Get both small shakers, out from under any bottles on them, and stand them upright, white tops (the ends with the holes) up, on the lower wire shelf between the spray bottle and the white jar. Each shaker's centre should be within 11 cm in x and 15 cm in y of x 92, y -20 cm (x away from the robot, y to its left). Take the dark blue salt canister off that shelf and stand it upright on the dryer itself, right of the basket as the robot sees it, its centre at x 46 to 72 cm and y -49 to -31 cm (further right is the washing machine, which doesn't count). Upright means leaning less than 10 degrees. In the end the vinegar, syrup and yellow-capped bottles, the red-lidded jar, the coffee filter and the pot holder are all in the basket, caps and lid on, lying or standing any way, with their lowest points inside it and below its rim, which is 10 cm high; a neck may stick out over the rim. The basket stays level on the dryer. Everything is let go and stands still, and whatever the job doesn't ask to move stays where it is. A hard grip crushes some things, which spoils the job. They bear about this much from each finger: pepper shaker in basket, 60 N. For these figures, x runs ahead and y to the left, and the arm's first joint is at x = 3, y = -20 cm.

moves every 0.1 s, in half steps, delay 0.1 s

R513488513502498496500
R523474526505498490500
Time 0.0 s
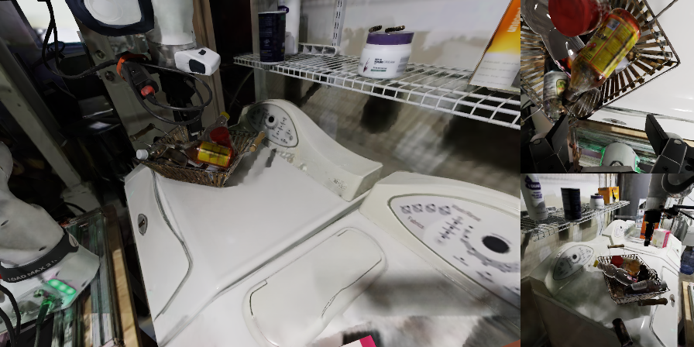C538 R446566377483597518556525421088e353476310

R546450552509494480500
R563430574512492474500
R577414592516490469500
R584408599518488468500
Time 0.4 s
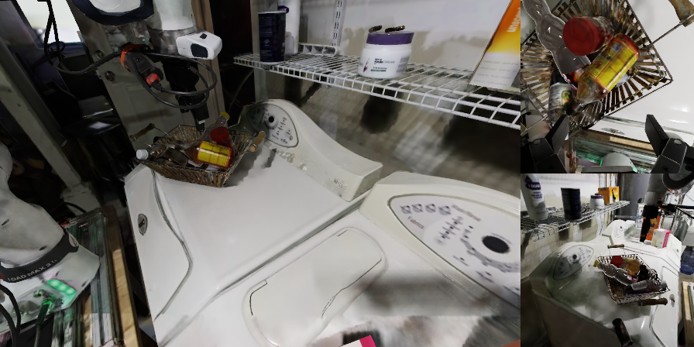C538 R452560383492597522560522423088e354476311

R587408604520488467500
R589408605520488467500
R590410607520488467500
R592410606518486468500
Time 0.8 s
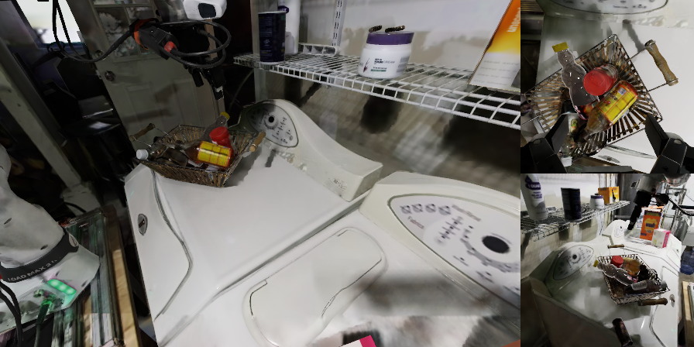C538 R464546396509595531567517428088e357476313

R593408607518486468500
R593408607518486468500
R593408607518488468500
R590410607518488468500
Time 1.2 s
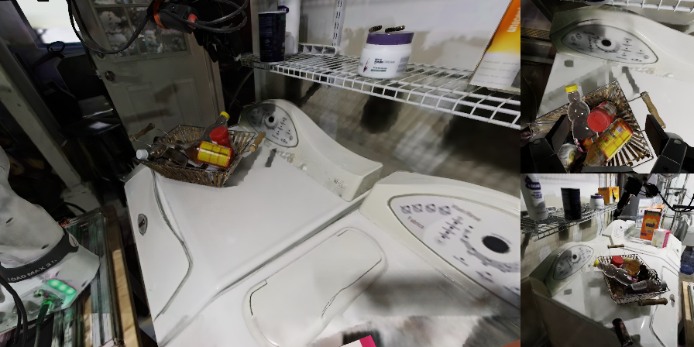C538 R477532410523589540573511433088e362475318

R584420599516488469500
R577428592514488473500
R559450570510490482500
R543468551507492489500
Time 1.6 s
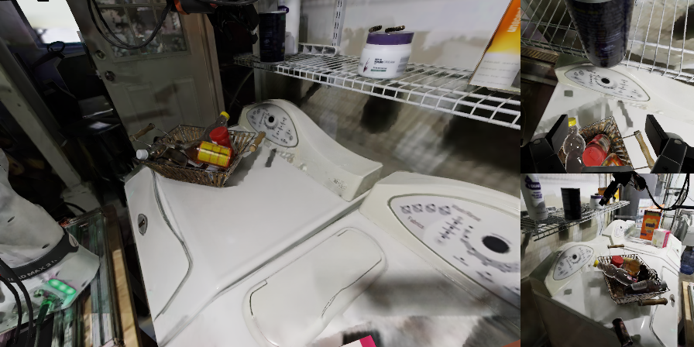C538 R488520423535581547577504437088e368475323

R530480538505494492500
R523484530506496494500
R519484528504496495500
R517484527504496495500
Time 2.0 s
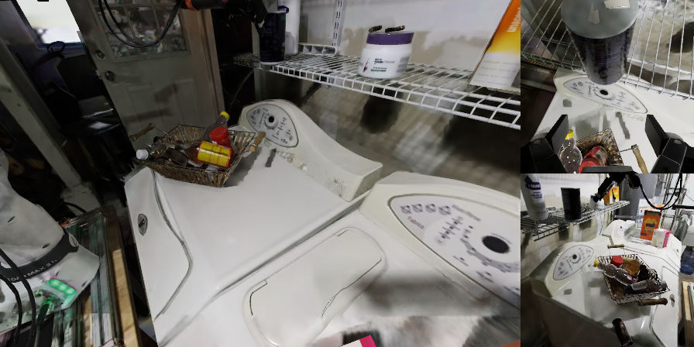C538 R492518427537579549578503437088e371475326

R515488524504494495500
R511492522502496496500
R508494516
R507494515
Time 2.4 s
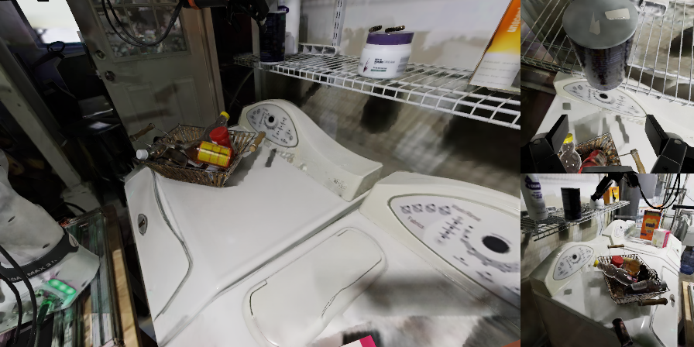C538 R493517429538578550578502438088e372475327

R506494513
R506496513
R505496511
R505498509
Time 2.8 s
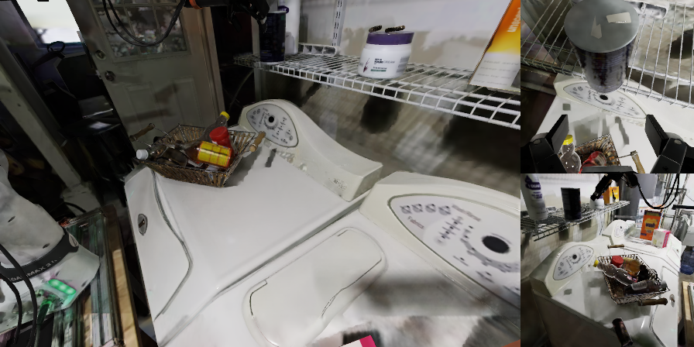C538 R493516430538578550579502438088e373475328

R503500505
hold
hold
hold
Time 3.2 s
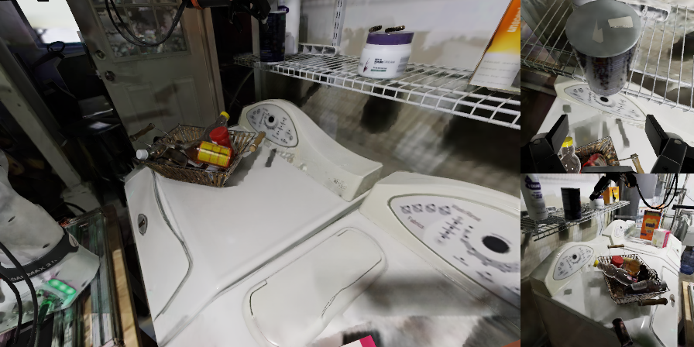C538 R494516431538577551579502439088e373476328

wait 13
R508488509502498496500
R516478523505498492500
R534478548505498492500
R549484569503498493500
R550494568
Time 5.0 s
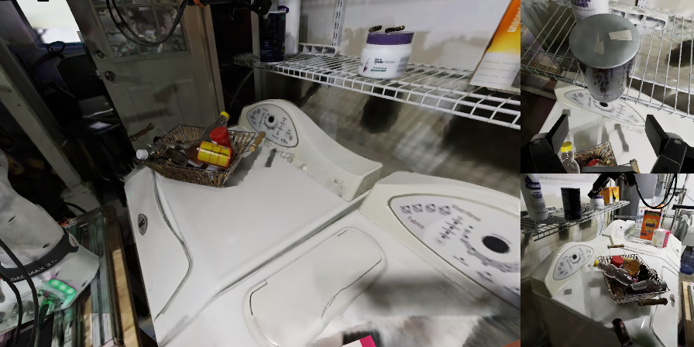C538 R495513433540575553580501440088e374476329

R556502573
R557504571
R555500567
R541498552
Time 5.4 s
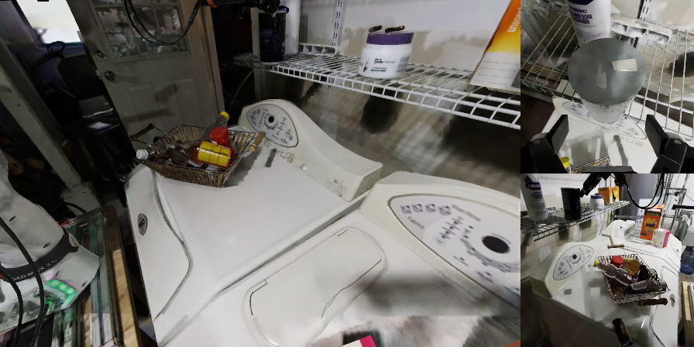C538 R501513441540574554580499441088e381478336

R535498546
R529498541
R526500536
R521502531
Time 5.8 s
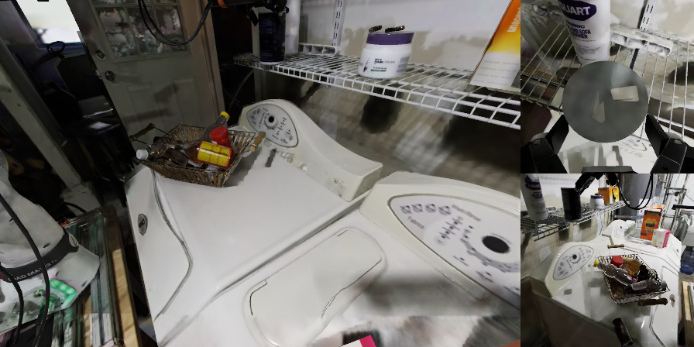C538 R506513447541573554581498441088e386480341

R519504528499502505500
R516504526497502507500
R515504524497502507500
R515504524497502507500
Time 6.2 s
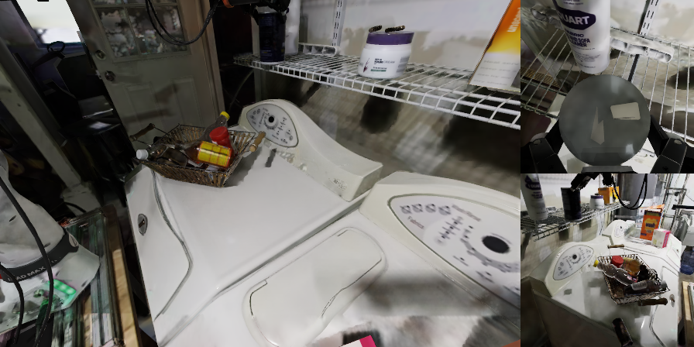C538 R509512451541573554581498441088e389482344

R512506521499502505500
R509506515499502505500
R506506510499502505500
R504506507499502505500
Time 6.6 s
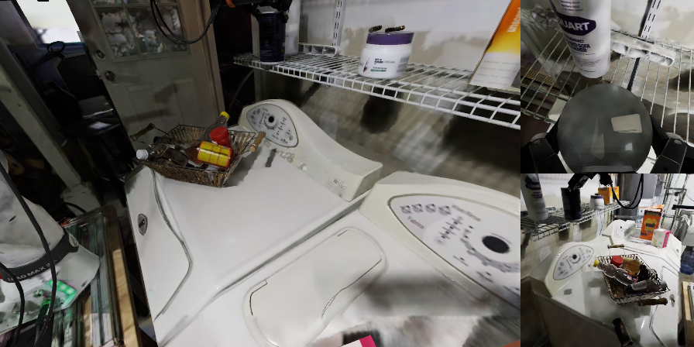C538 R510512453541573555581498441088e391483345

R503506505499502505500
R503506505497502507500
R502506503499502505500
R504504502
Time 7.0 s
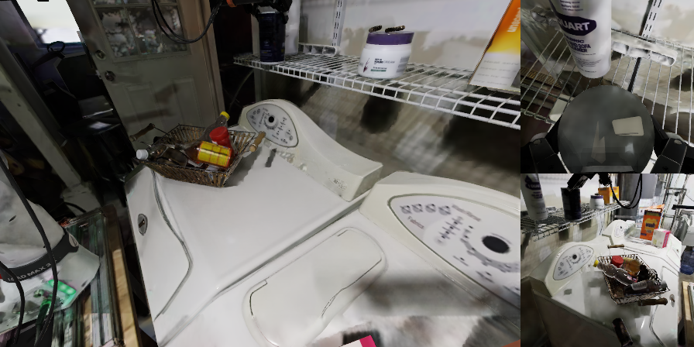C538 R510513453540574554581500441088e391483346

R504502500
hold
R502500496
R500500496
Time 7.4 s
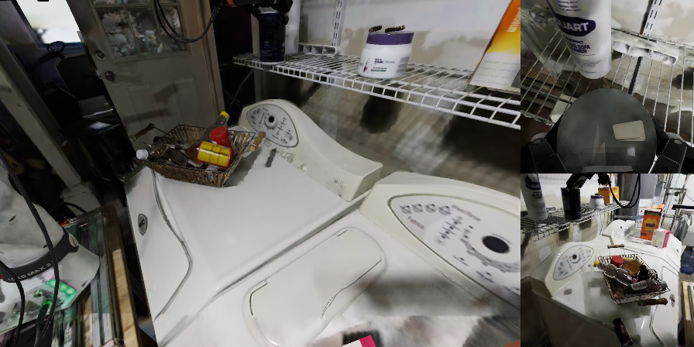C538 R511513454540574554580500440088e392484347

hold
hold
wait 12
R498500497499500498460
R498500497499500498460
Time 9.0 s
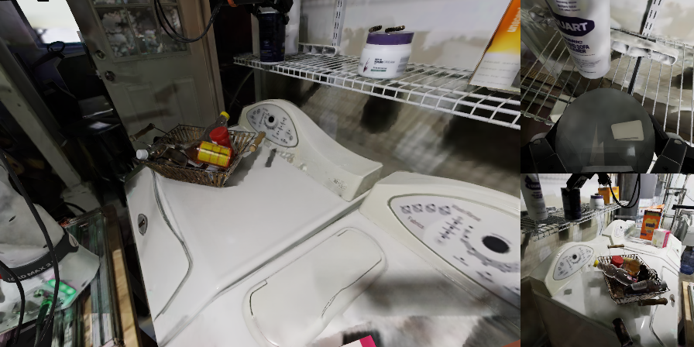C538 R511513454540574554580501440087e392484347

R501500497499500498460
R502500496500502500460
R502500496500502500460
R502500496500502500460
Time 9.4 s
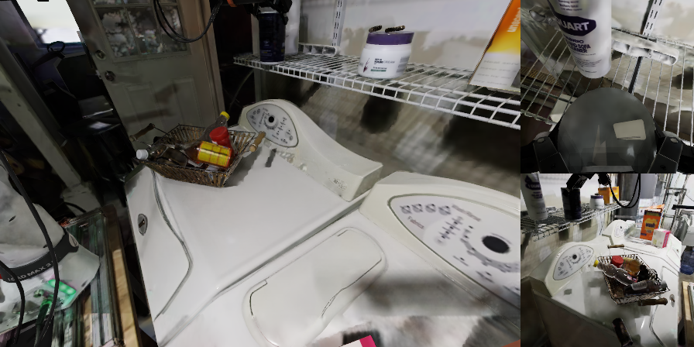C538 R510513454540574554580500441085e392484347

hold
hold
hold
hold
R500488496
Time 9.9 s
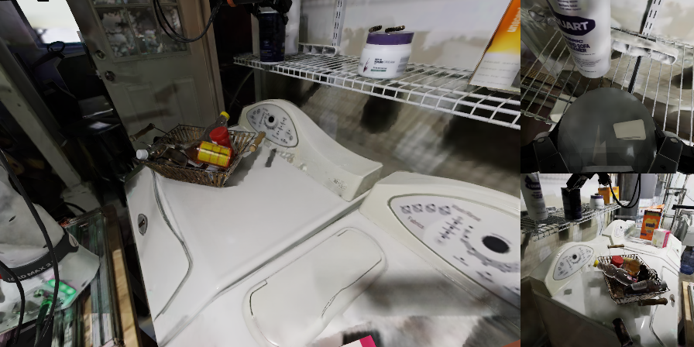C538 R510513454540574554580500440085e392484347

R499478494
R489462486
R479448477
R472438473
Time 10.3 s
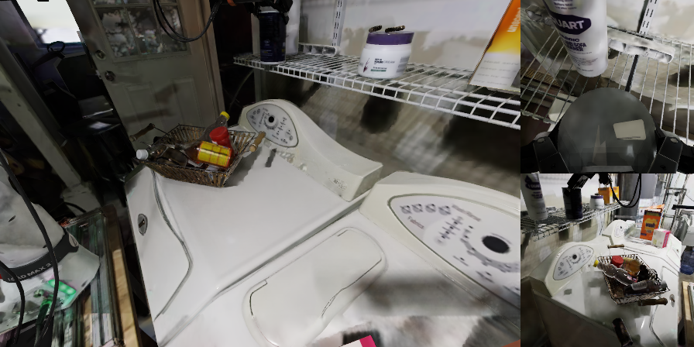C538 R511512452540575553579500439085e391483346

R467436473
R472450482
R481464493
R488478500
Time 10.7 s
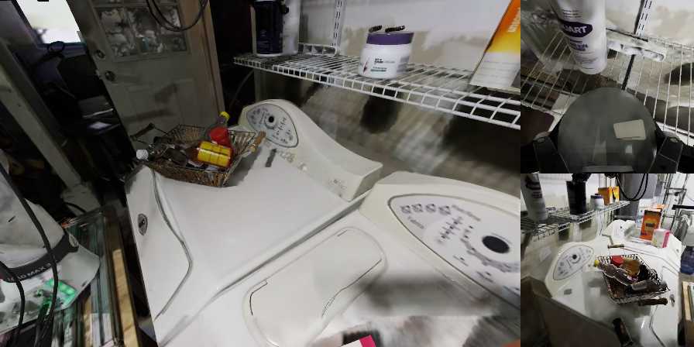C538 R508506447540575553579500439085e388481343

R494484506
R495484508
R496480509
R496480509
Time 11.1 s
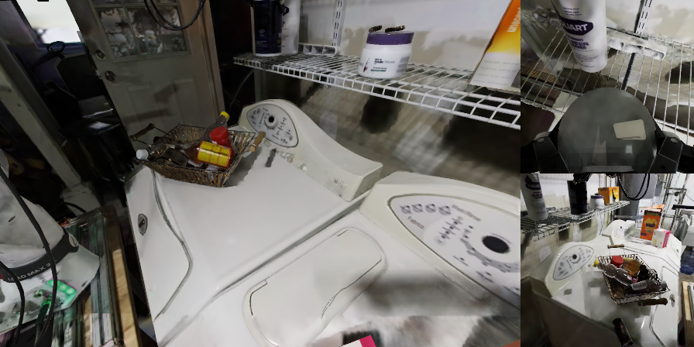C538 R507506447540575553579500439085e388481342

R496482509
R496486509
R498492508
R500498507
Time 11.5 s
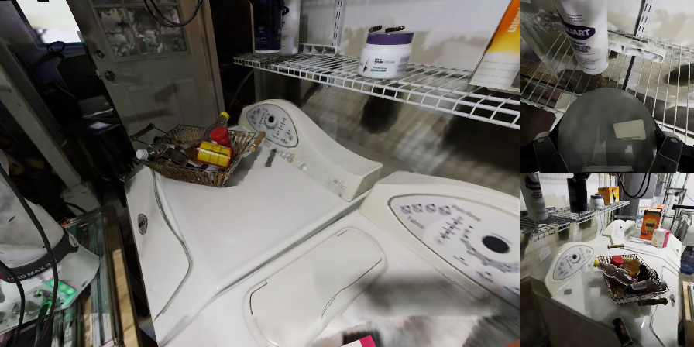C538 R507504447540574553580500440085e388481342

R501502506
R504504502
R504502502
R504502502
R504502502
R504502502
R502500503
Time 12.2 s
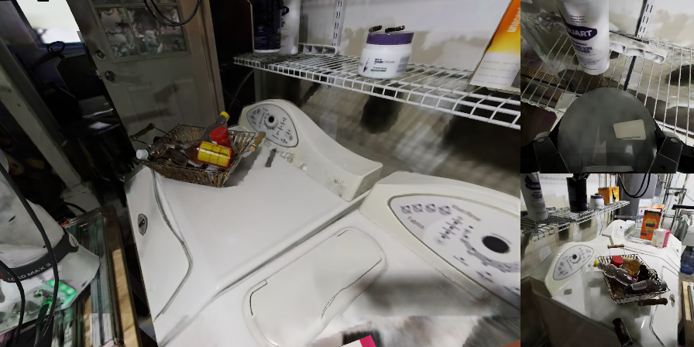C538 R506504447540575553580500440085e388481342

R502500503
hold
hold
hold
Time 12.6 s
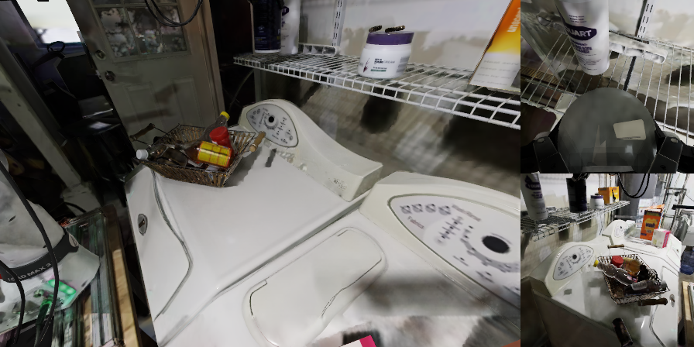C538 R507504448540575553580500440085e388481342

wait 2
R499504479500506500490
R498510459500512500490
R495516430499522498490
R491522407499528498490
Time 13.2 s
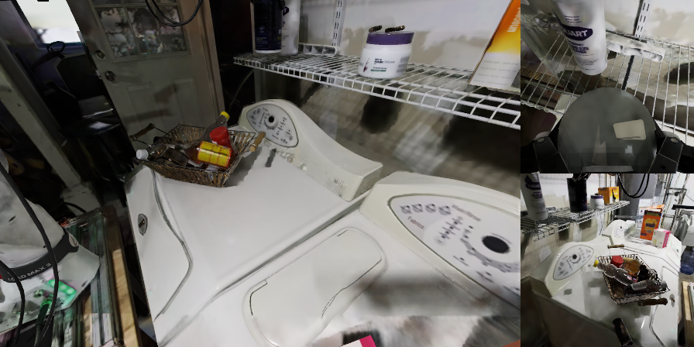C538 R508504446541575553578501437085e387481342

R482524397498530497490
R475526389498530497490
R471530387498530497490
R470532385498532497490
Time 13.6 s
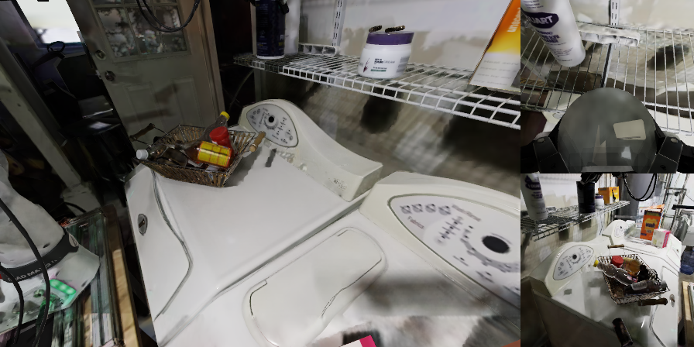C538 R509507434548575546568502427085e383478336

R471526410498524497490
R472528412499524494490
R474530408499524494490
R475536398499528494490
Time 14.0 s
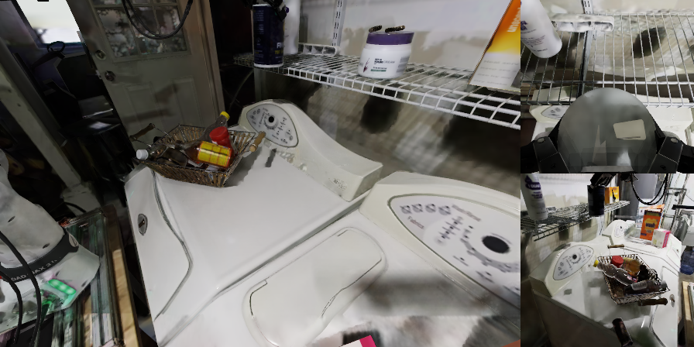C538 R508510421553576539557502418085e376476330

R475530417497522495490
R472530416499522494490
R472532416499522494490
R473538406499526494490
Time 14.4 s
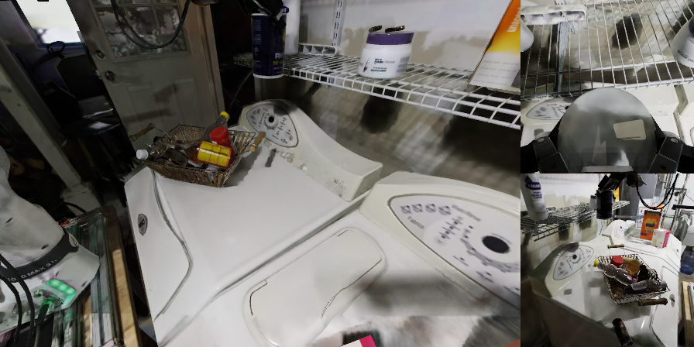C538 R507515409557576531546502411085e371475325

R473532425496520493490
R473534425496520493490
R472536423498522492490
R471542414498524492490
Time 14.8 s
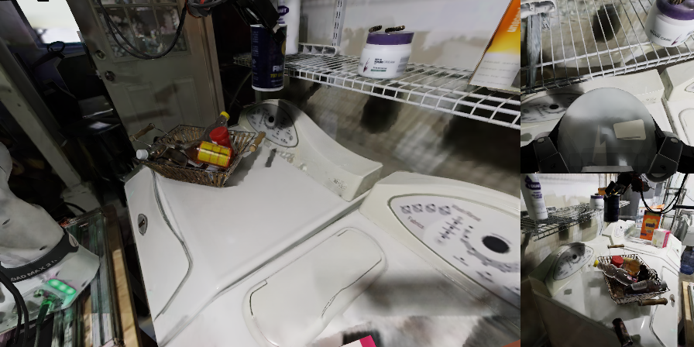C538 R507520398560576524535502406085e367475321

R474534429498518492490
R471538429496518493490
R473540428496520493490
R472546419496522493490
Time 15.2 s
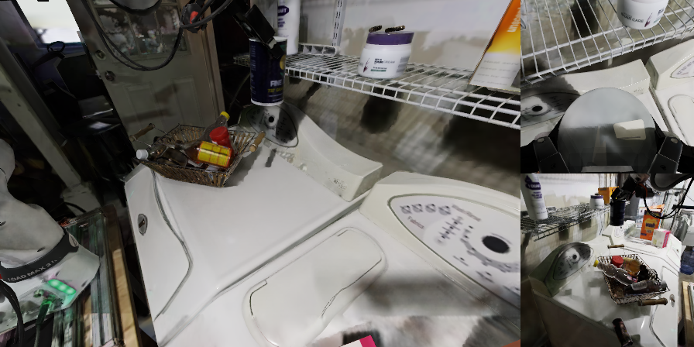C538 R506526387562576517523502403085e363475319

R475538436498516492490
R474542434498516492490
R473546432496518493490
R473552425495520491490
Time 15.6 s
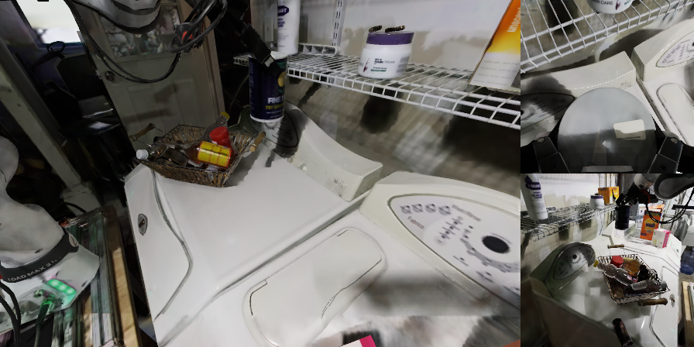C538 R505532377564577510512502401085e360475318

R474540441495516491490
R473544439496516493490
R473546437496516493490
R474552427496520493490
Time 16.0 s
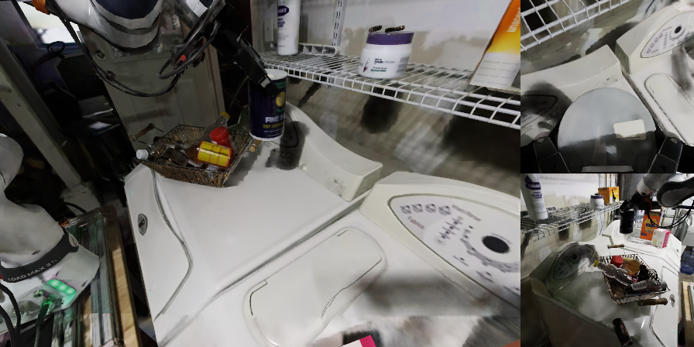C538 R505540368564577502502502400085e358475319

R474542441496514493490
R474546441496514493490
R474550441496514493490
R472558435493518492490
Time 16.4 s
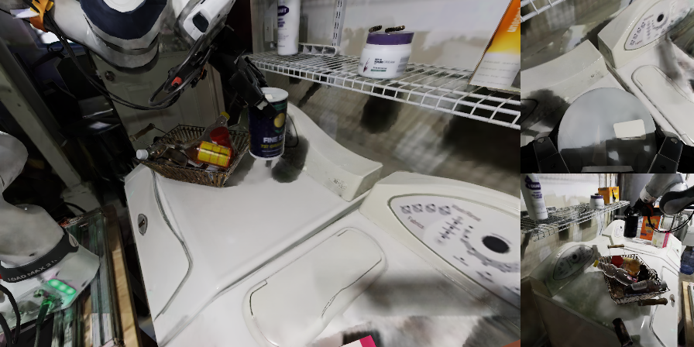C538 R504548358564577496491502400085e357475320

R474544450494512494490
R475552459494510494490
R477562462496508493490
R480570463496508493490
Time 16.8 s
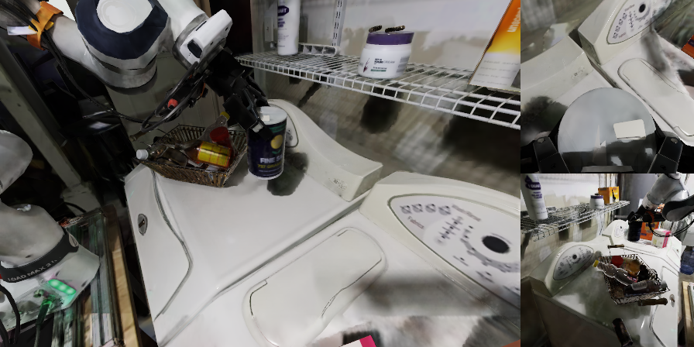C538 R503555350564576489482501402085e357475322

R481586469495506496490
R485594479
R487584489
R487586498
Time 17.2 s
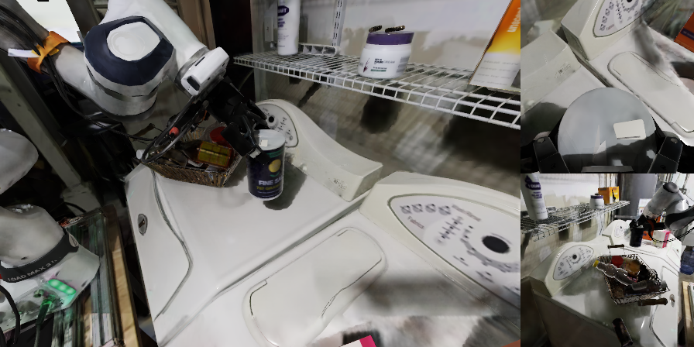C538 R502567345564575485477500403085e360475324

R488582503
R487578506
R485570507
R488556507
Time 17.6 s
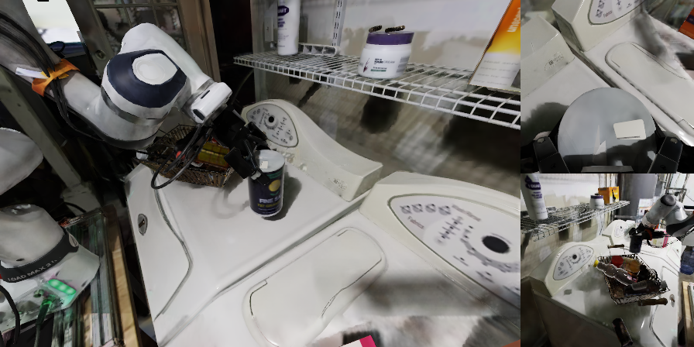C538 R501579344564575484476500403085e367475326

R492544510
R493534511
R493526511
R492518510
